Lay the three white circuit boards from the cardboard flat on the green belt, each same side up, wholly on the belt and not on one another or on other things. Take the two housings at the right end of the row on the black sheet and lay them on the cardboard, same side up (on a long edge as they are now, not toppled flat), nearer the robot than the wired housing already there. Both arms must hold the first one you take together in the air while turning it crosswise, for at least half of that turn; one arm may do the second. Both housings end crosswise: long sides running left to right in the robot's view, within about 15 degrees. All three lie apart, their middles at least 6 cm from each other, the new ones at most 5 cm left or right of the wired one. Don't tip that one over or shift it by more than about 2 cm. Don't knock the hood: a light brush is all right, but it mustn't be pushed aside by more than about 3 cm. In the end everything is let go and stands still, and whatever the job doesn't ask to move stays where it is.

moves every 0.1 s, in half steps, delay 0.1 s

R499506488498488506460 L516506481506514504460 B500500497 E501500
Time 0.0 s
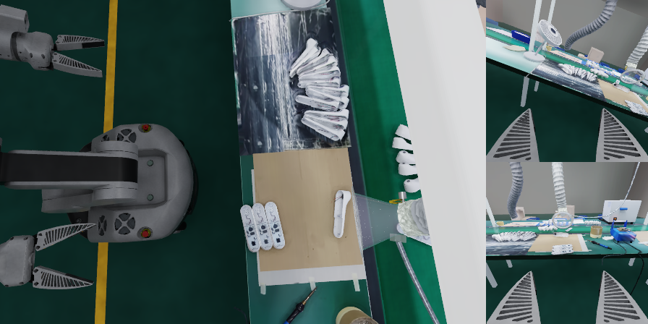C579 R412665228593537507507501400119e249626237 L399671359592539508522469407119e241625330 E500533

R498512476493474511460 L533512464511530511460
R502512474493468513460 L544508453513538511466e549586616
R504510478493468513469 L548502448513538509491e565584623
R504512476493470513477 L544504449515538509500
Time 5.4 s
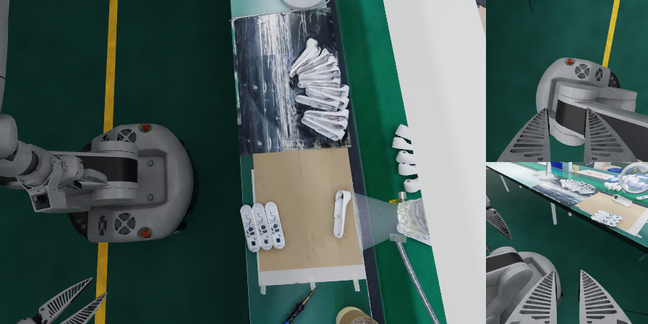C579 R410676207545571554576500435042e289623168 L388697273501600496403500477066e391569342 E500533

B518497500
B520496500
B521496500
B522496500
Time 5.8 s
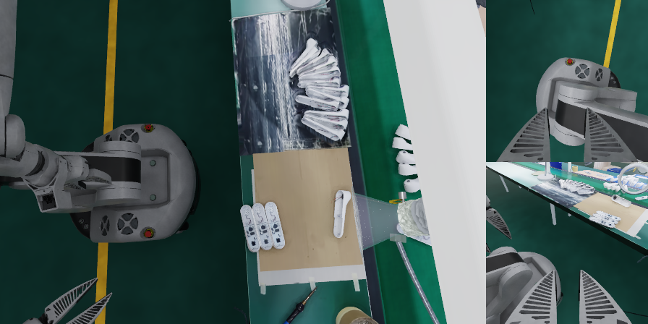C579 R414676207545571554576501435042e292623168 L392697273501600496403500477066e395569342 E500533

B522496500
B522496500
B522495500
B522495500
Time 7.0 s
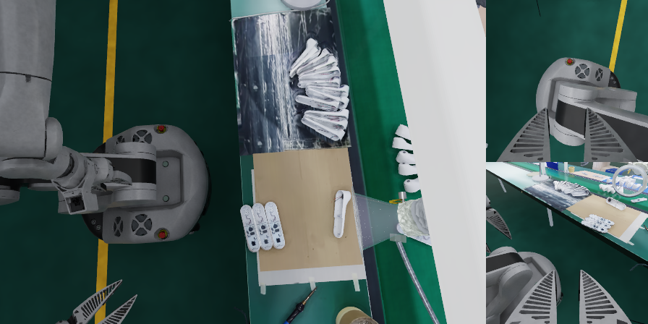C579 R429676206545571554576501435042e307623167 L407697272501600496403500477066e409569341 E500533

B522495500
B522495500
B522496500
B522496500
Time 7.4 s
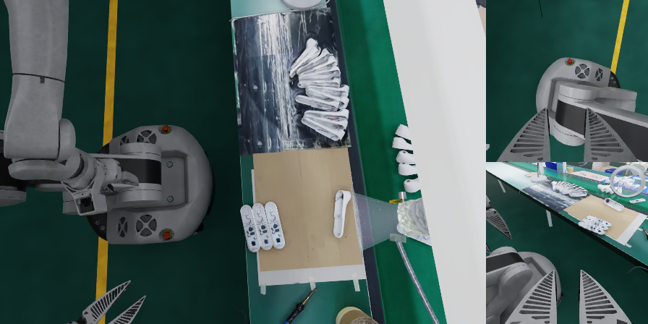C579 R434676205545571554576501435042e312623167 L412697271501600496403500477066e414569340 E500533

B522496500
B522496500
B522495500
B522495500
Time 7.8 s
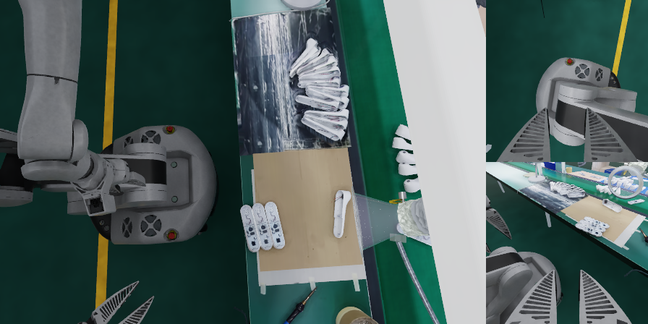C579 R439676205545571554576501435042e318623167 L418697271501600496403500477066e420569340 E500533

B522495500
B521496500
B521496500
B521496500
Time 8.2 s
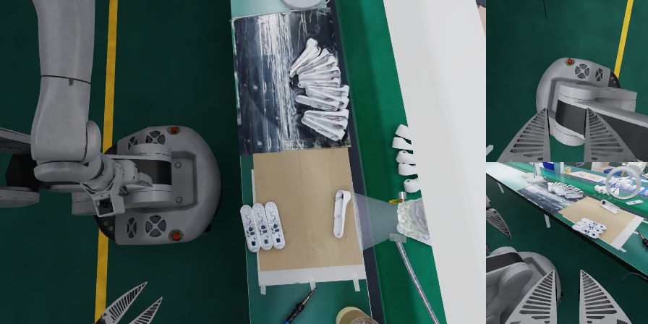C579 R444676204545571554576501435042e322623166 L422697271501600496403500477066e425569339 E500533

B522496500
B522495500
B522495500
B522495500
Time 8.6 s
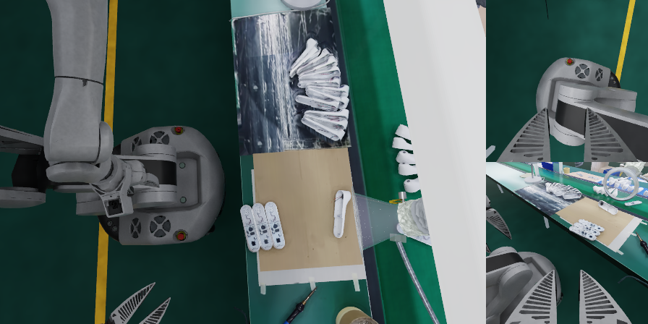C579 R449676204545571554576501435042e327623166 L427697270501600496403500477066e430569339 E500533

B522495500
B522496500
B522496500
B522496500
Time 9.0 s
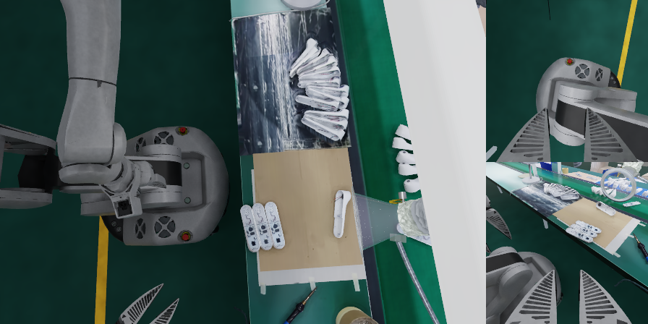C579 R455676204545571554576501435042e333623165 L433697270501600496403500477066e435569339 E500533

B522496500
B522495500
B522495500
B522495500
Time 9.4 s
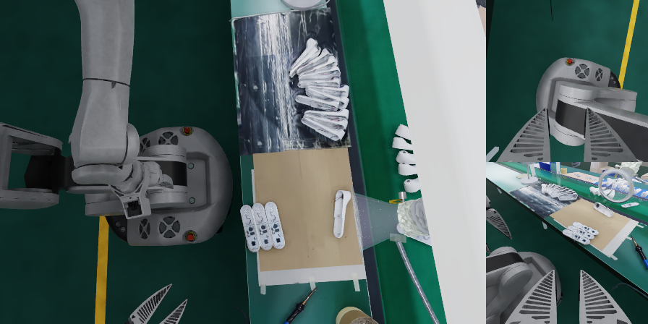C579 R460676203545571554576501435042e338623165 L438697270501600496403500477066e440569338 E500533

B522495500
B522496500
B522496500
B522496500
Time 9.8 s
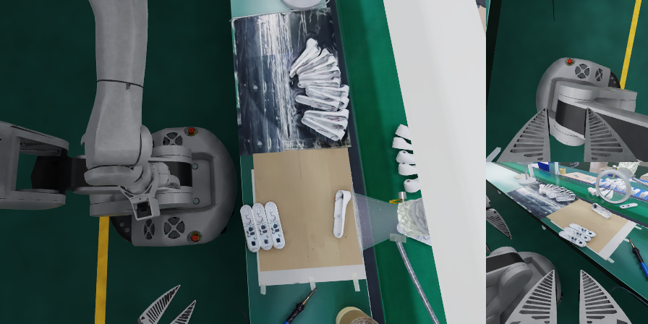C579 R464676203545571554576501435042e342623165 L442697269501600496403500477066e445569338 E500533

B522496500
B522495500
B521495500
B521495500
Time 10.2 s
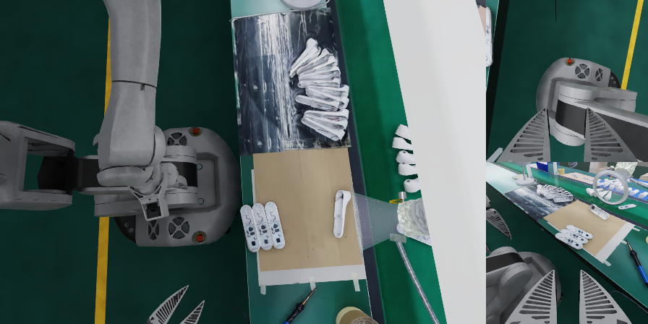C579 R469676203545571554576501435042e347623164 L447697269501600496403500477066e450569338 E500533

B521496500
B522496500
B522496500
B522496500
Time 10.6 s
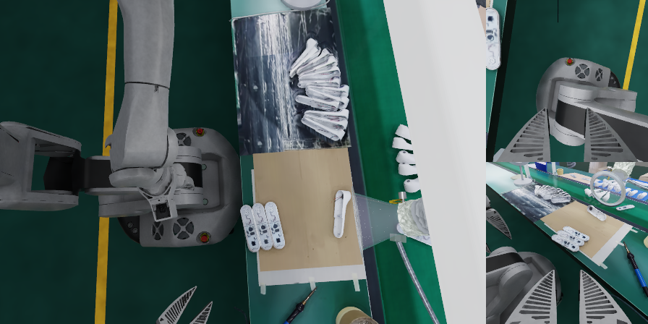C579 R474676202545571554576501435042e352623164 L452697269501600496403500477066e455569337 E500533

B522495500
B522495500
B522495500
B522495500
